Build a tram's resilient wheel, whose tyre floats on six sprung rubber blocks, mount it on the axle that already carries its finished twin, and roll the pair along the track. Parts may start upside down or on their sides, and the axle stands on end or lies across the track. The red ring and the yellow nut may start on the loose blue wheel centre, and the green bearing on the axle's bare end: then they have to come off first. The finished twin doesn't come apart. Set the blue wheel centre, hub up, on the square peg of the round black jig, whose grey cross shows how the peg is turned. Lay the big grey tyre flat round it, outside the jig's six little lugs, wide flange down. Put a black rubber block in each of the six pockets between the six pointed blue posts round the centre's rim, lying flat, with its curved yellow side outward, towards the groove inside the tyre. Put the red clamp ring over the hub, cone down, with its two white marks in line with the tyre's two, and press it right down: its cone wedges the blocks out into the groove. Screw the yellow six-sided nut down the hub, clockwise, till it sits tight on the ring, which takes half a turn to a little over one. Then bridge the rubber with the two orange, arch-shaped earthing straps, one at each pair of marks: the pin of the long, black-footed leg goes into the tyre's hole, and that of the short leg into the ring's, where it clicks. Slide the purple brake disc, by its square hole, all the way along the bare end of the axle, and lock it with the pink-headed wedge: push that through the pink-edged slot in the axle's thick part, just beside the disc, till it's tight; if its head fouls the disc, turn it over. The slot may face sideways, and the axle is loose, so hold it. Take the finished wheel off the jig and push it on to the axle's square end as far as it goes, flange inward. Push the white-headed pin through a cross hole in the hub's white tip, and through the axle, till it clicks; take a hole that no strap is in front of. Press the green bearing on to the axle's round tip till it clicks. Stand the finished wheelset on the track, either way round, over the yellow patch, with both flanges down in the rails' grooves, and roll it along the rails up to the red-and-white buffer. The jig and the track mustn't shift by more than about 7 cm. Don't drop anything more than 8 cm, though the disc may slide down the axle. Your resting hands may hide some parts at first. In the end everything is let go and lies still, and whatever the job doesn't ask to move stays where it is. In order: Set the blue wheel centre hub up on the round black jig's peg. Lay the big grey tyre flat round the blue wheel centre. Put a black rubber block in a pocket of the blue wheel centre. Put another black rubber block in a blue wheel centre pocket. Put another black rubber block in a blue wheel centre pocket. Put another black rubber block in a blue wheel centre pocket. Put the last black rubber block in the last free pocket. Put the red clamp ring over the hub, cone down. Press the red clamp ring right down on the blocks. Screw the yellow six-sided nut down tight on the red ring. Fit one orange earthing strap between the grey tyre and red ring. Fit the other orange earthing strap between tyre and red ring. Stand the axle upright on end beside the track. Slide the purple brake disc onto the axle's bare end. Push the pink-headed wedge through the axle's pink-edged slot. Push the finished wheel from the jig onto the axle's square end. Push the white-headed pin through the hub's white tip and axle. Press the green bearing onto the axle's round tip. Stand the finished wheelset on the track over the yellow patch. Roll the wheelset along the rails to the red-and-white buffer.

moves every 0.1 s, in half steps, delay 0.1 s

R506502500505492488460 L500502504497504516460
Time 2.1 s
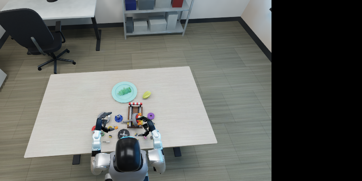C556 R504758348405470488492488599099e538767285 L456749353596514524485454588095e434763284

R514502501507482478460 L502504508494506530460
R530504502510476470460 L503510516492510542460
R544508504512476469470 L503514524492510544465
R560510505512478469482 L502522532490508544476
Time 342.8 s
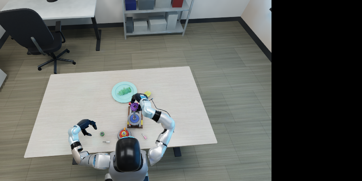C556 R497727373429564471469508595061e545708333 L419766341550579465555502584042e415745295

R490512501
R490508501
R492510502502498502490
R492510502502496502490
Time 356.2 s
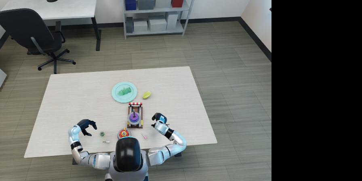C556 R532769361425564517529509595037e566733311 L419766341550579465555502584042e415745295

R529540447500512504500
R518522465502508504500
R506526464504510504500
R498536456502514506500
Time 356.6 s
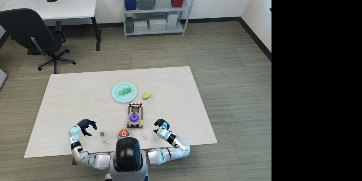C556 R537776352425563521535510593037e569734303 L419766341550579465555502584042e415745295

R497550440498516506500
R496534458500512504500
R476530469500512504500
R459532470498514502500
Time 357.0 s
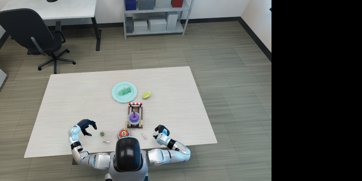C556 R536783344426561528543511590037e569738298 L419766341550579465555502584042e415745295

R454538462492514502500
R464532464492512500500
R479522473494506500500
R485522481494502498500e479534485
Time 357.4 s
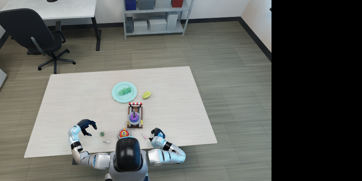C556 R529788341427559534550511586037e564748297 L419766341550579465555502584042e415745295

R485524487494502498500e475536487
R484522495
R492518498
R490518495
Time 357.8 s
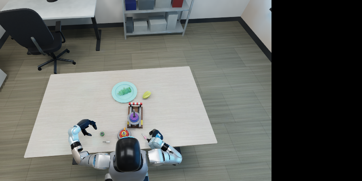C556 R525790340428559535551513585037e560753295 L419766341550579465555502584042e415745295

R489518489e479522489
R486518491494500500500e477524485
R490516493
R496512494
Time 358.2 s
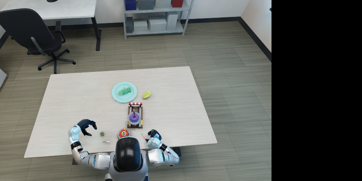C556 R523793340428560535551513585037e556757295 L419766341550579465555502584042e415745295

R498508492
R497506490
R497506490
R497506490
R497506490
R497506490
R497506490
R497506490
R497506490
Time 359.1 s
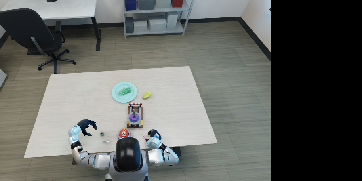C556 R523793341428560535552513584037e556757295 L419766341550579465555502584042e415745295

R496504494
R498502496
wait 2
R498504496
R498508496
R494514498
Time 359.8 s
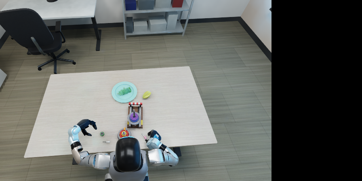C556 R523794340428561534551514585037e555758295 L419766341550579465555502584042e415745295

R492518502
R490518503e482516493
R490516505e480516493
R496512504
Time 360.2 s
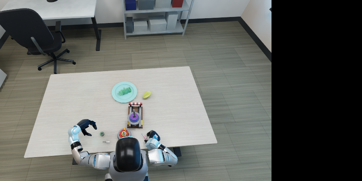C556 R520797340427560533551515585037e554759295 L419766341550579465555502584042e415745295

R500510506
R494512504
R490512503
R492508502
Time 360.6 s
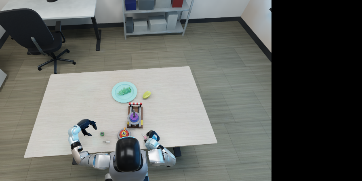C556 R520799341429561534552513585037e552760294 L419766341550579465555502584042e415745295

R492508496
R492506494
R492506494
R492506494496498504465
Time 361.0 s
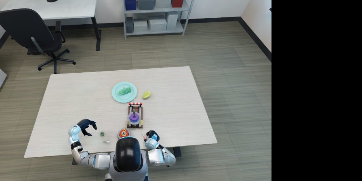C556 R520799341429561535552511584035e552761295 L419766341550579465555502584043e415745295

R492506494496500504465
R494504494498500502478
R496502496498500500490
R496502496498500500490
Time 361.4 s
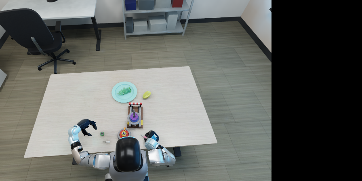C556 R520799341428561534552513585014e551761294 L419766341550579465555502584043e415745295

R496502496498500502490
R498502496
R496502496
R496502496
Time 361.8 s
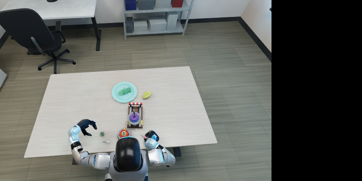C556 R520799341429561535552513585014e551761294 L419766341550579465555502584043e415745295

R498502498
R498502498
R498502496
R496502496
R496502496
R498502496
R498502496
R496502496
R498502498
R498502496
R498484496
R496466496
R502448500498496502491
R508440500500490502491
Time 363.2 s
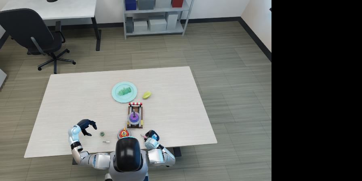C556 R520796341428561534552513585014e552760295 L419766341550579465555502584043e415745295

R523424515500478500491
R535408530502468500491
R536408546500464502491
R529414554498464506491
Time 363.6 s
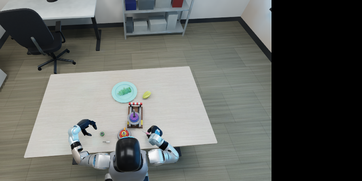C556 R525782345426562525540512591014e558753300 L419766341550579465555502584043e415745295

R519424563498466508491
R514434569498466506491
R510444579500466504491
R510448585500464502491
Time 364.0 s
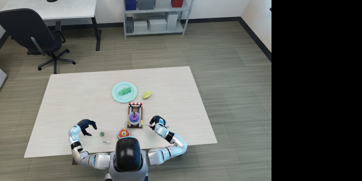C556 R529768357420560507518513597014e566735310 L419766341550579465555502584043e415745295

R502462584500464500491
R496472582500464498491
R497484560502476496491
R484494547504476496491
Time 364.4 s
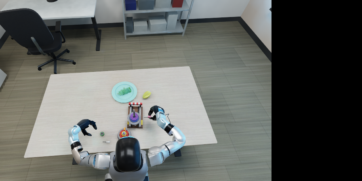C556 R527762371420559488496514599014e563729318 L419766341550579465555502584043e415745295

R470498541504474498491
R470494537506478500491
R477498527506486500491
R475500517506488500491
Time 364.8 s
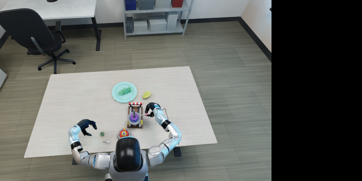C556 R521764377423559476481515597014e558731323 L419766341550579465555502584043e415745295

R473498515506488502491
R483492513506494502491
R487488513506498502491
R485488511506500502491
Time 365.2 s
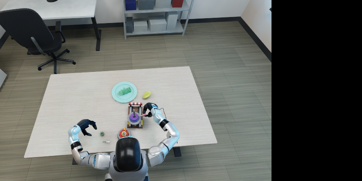C556 R517766377425559470474515595014e556732325 L419766341550579465555502584043e415745295

R483488511506500502491
R485488511506502500491
R486488509506502500491
R484490507506502502491
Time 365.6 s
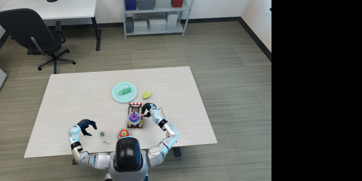C556 R515767377425559470474515595013e555733326 L419766341550579465555502584043e415745295

R488490507
R492488508
R498490506
R498490508
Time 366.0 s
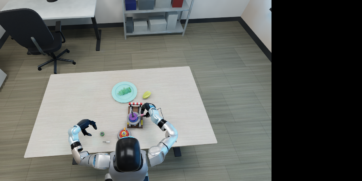C556 R513767377425560471473514595013e554733326 L419766341550579465555502584043e415745295

R498488508
R498488508
R498488508
R498488508
R498488508
R500488508
R500490506
R500492506
R500492504
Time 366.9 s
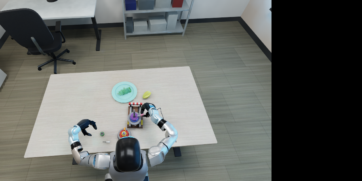C556 R513767377425559471474513596013e554733326 L419766341550579465555502584043e415745295

R500492504
R500492504
R500492504
R500492504
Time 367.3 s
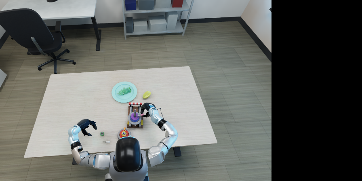C556 R513767377425559471474513596013e554733326 L419766341550579465555502584043e415745295

R500492504
R500494504
R500494502
R500496502
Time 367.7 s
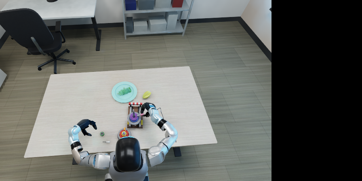C556 R513766378425559472474513596013e554733326 L419766341550579465555502584043e415745295

hold
hold
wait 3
R496500500504500498491
R492500500506500496491
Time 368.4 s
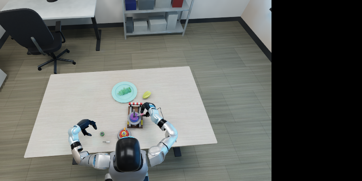C556 R513766378425559472474512596013e554733327 L419766341550579465555502584043e415745295

R488500497508500494491
R488502497510500493491
R490504497506500494491
R494504498
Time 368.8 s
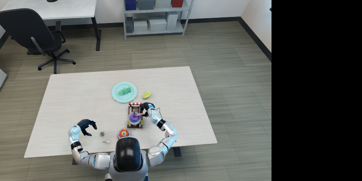C556 R511765378426562476475508596013e554733327 L419766341550579465555502584043e415745295

R498506498
R498504498
R498504498
R498504498
R496504498
R498504498
R498504498
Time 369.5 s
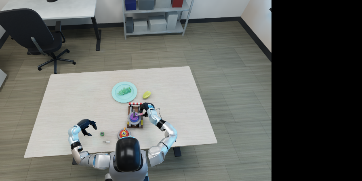C556 R511765378426563476475508597013e553733327 L419766341550579465555502584043e415745295

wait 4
R498504498
R496506500
R496506500
R500506500
R500504500
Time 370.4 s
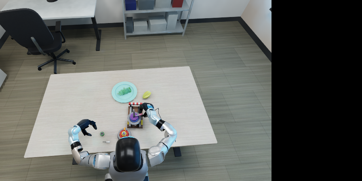C556 R510766378427563476474507596013e553734327 L419766341550579465555502584043e415745295

R496504498
R494504498
R490502497
R490502497
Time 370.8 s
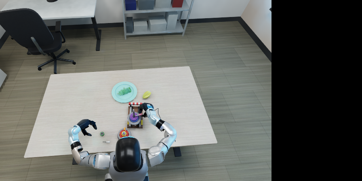C556 R509766378426563476475507597013e553734327 L419766341550579465555502584043e415745295

R490500497
R490500497
R490502495
R492502496
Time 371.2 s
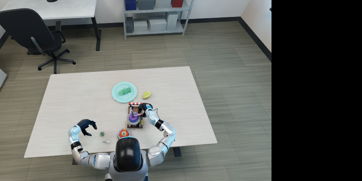C556 R508766377426563476475507597013e552734328 L419766341550579465555502584043e415745295

R496504496
R496504496
R498504498
R498504496
R498504496
R498504496
R498504496
R498504498
R498504498
R498504498
R500504498
R500504498
R504504498
R508504498
R510504499
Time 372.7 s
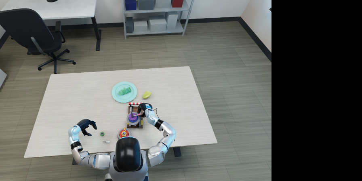C556 R507766377426563476475507597013e552734328 L419766341550579465555502584043e415745295

R514504501
R514504501
R514502501
R514502503
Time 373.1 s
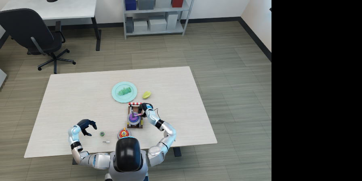C556 R509766377427564476474507596013e552734328 L419766341550579465555502584043e415745295

R514502503
R510504505500500496491
R506506504503500490491
R504506504502502492491
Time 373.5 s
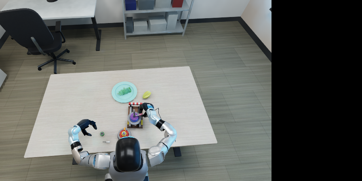C556 R510766378428564476474507596013e553734327 L419766341550579465555502584043e415745295

hold
R502504498
hold
R502504498
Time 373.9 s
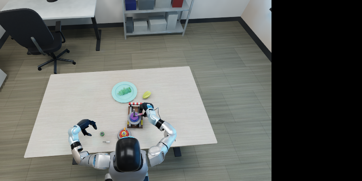C556 R510766378429566477475507597013e552734328 L419766341550579465555502584043e415745295

hold
R502504498
R502504498
R502504498
R502504500
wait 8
R500500498
R500498500
R498498498
R494498498
R490498497
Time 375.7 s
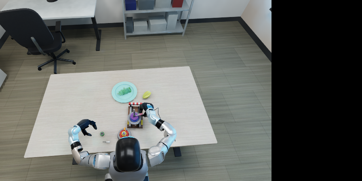C556 R510767378429567477476507597013e552734328 L419766341550579465555502584043e415745295

R488498497
R486498495
R484500493
R486500493
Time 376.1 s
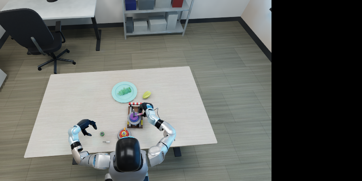C556 R509766379429567479477506597013e552734328 L419766341550579465555502584043e415745295

R488500493
R492502494
R492502494
R492502494
